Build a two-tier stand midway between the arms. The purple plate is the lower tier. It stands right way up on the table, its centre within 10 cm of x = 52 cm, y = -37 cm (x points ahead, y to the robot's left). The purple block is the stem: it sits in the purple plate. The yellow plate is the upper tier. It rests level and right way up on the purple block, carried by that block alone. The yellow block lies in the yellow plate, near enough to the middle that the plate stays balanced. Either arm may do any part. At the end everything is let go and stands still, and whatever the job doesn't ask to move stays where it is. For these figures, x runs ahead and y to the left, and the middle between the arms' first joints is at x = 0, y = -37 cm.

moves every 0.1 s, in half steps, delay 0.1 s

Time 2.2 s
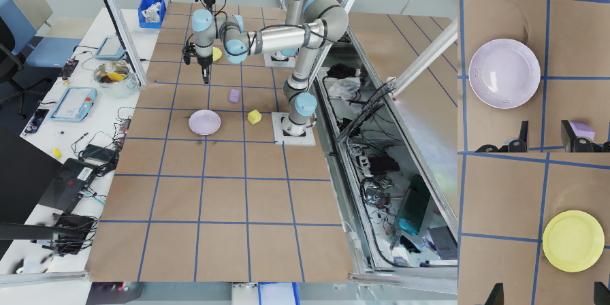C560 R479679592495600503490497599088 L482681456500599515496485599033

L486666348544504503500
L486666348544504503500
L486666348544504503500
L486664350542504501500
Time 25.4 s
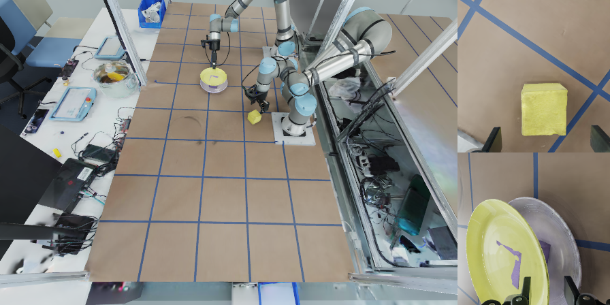C560 R488736554499574432500568574037 L556730456500600500443500582088

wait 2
R500482516 L498526502
R499466532 L498554504
R504440570500500500540 L498582504
R505420600500500500540 L500602504
R510408634500500500540 L500600502500500500460
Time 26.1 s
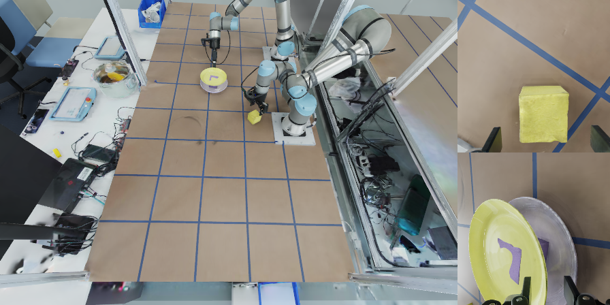C560 R488733558500574432501568574036 L556735456500600500444500583088

R514402658500500500540 L502590502500500500460
R518408662500500500539 L502564502500500500460
R520414660500500500524 L502540502
R518428638500500500512 L502520502500500500460
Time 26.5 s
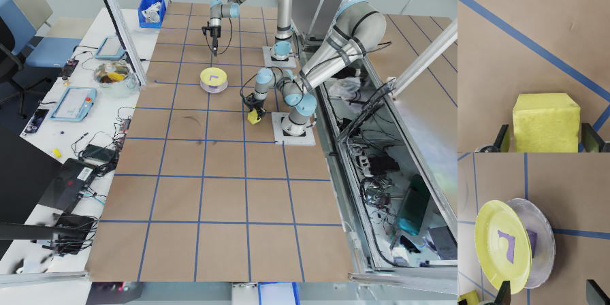C560 R489722575500574432501568574076 L555746456500600500444500583066

R515440618500500500512 L502508500500500500460
R512458582 L502504500500500500460
R507472552 L502502500500500500460
R505484528 L502502500500500500460
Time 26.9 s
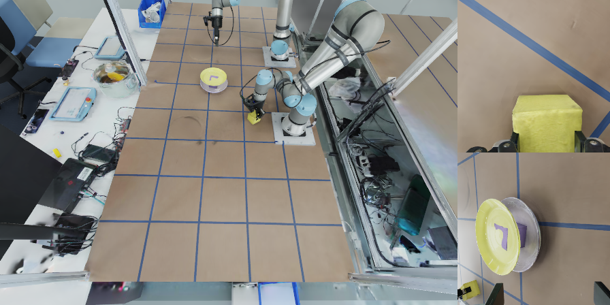C560 R491715589500573432501568573088 L555747457500600500444500583050

R502490514
R500494508
R500496504
R498496504
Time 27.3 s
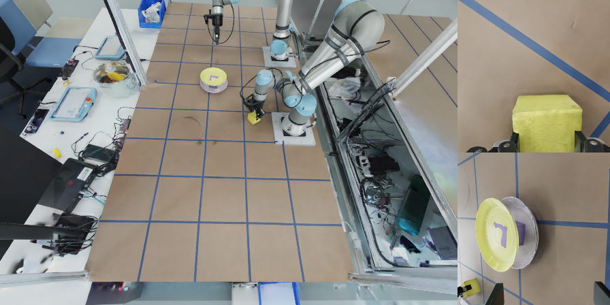C560 R492714592500573432501568573088 L555747457500600500444500583050

R498496502
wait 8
L502478500
L502454500
L488412516
L473378531
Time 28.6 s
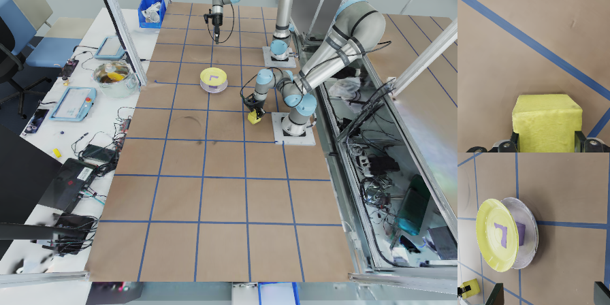C560 R492713592500574432501568574088 L556745457500600500444500583050

L440376570
L411382604
L384408635
L364430658
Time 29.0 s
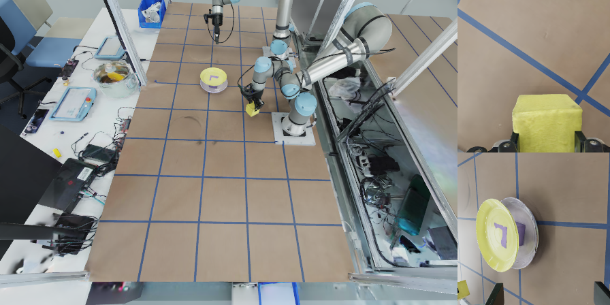C560 R492713592500574432501568574088 L549731463500600500444500583050

L355452670
L347464678
L345472682
L345476682
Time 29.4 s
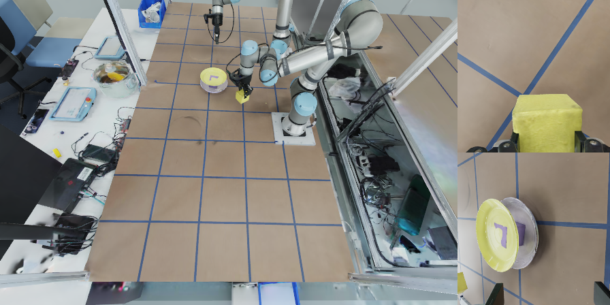C560 R492713592500574432501568574088 L532724482500600500444500583050

L343478684
L345480682
L345482682
L347484680
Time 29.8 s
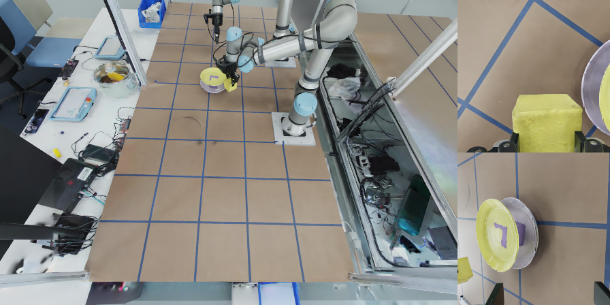C560 R492713592500574432501568574088 L513721504500600500444500583050

L358490666
L368498654
L397514619
L422530590
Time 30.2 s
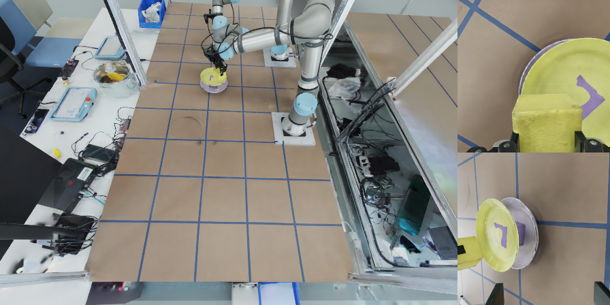C560 R492713592500574432501568574088 L496719524500600500444500583050

L452530557
L473524533
L484514518
L492508508
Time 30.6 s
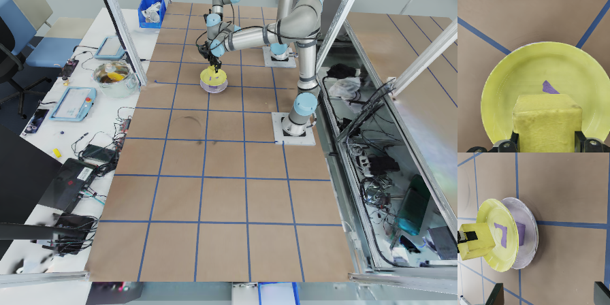C560 R492713592500574432501568574088 L489722533500600500444500583050

L496504504
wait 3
L496516500
L494534500
L494544500
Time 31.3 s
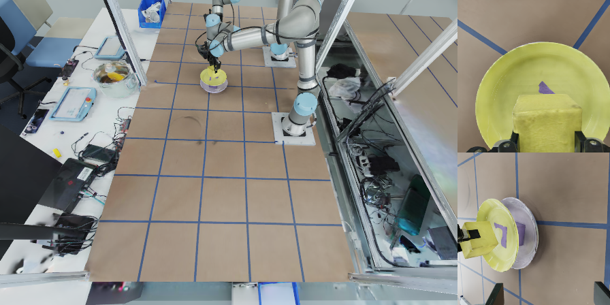C560 R492714592500574432501568574088 L488723534500600500444500583050

L498552500
L498548498
L500544498
L500532498500500498530
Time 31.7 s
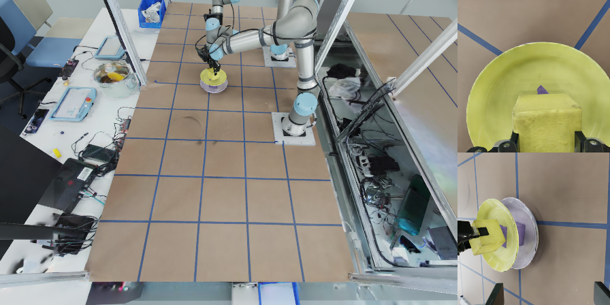C560 R492714592500574432501568574088 L487729534500600500444500583050

L502522498500500498530
L502514498500500498530
L502508498500500500530
L502506498500500500525
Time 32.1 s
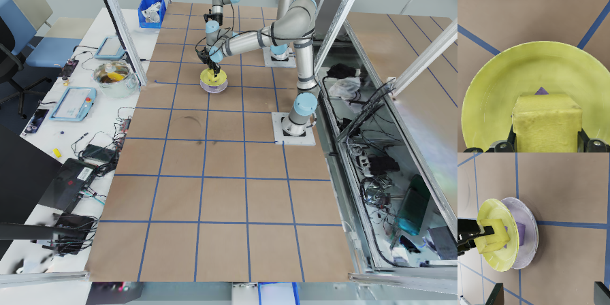C560 R492714592500574432501568574088 L487731534500600500444500583063

L502504498500500500509
hold
hold
hold
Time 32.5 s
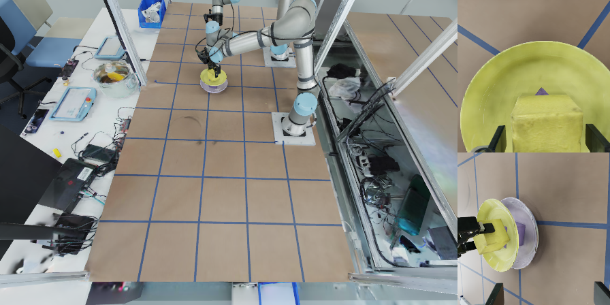C560 R492714592500574432501568574088 L487732534500600500444500583080

L502474498
L502446498
L504400482500500500508
L505356466500500500508
L514346418500500500508
L523346375500500500508
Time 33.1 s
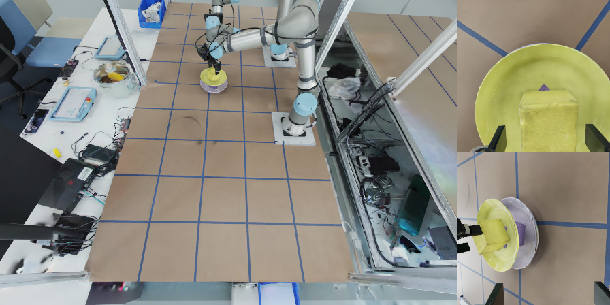C560 R492714592500574432501568574088 L488723532500600500444500583083

L528370347
L533396331
L532424345
L528442365
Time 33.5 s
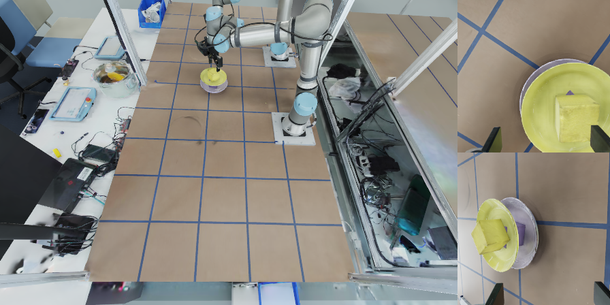C560 R492714592500574432501568574088 L490706516500600500444500583088

L521462405
L514476440
L509486468
L506494484
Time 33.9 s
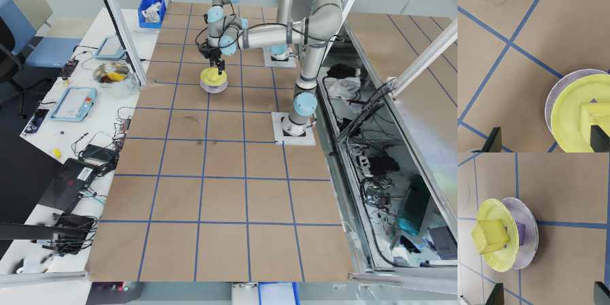C560 R492714592500574432501568574088 L493701503500600500443500583088

L504496492
L502498496
hold
hold
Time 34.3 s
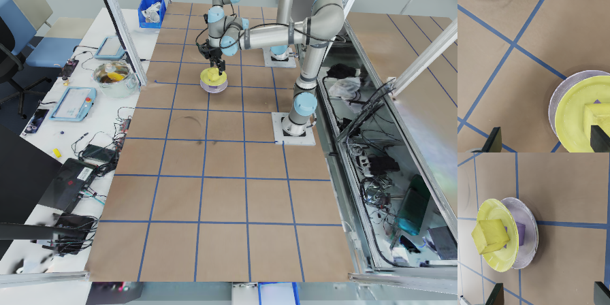C560 R492714592500574432501568574088 L493700501500600500444500583088

hold
hold
hold
hold
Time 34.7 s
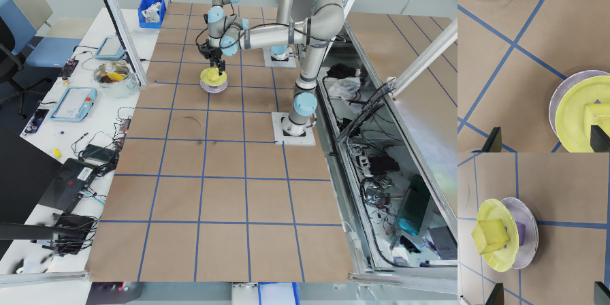C560 R492714592500574432501568574088 L493700501500600500444500583088

hold
hold
hold
hold
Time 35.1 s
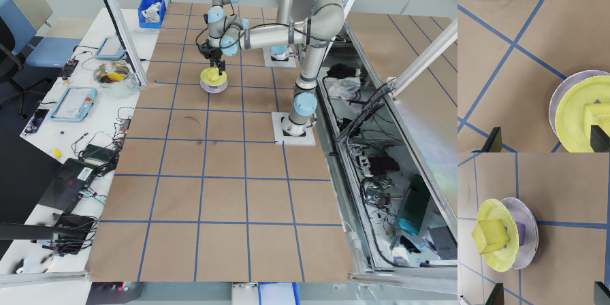C560 R492714592500574432501568574088 L493700501500600500443500583088

hold
hold
hold
hold
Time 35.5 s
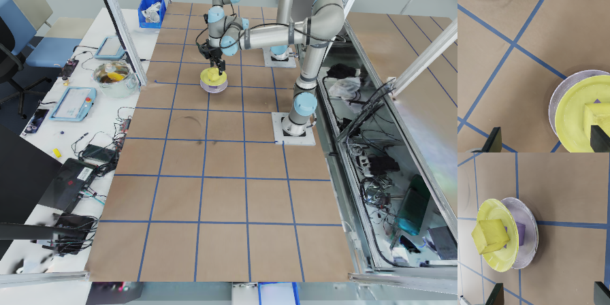C560 R492714592500574432501568574088 L493700501500600500443500583088

done
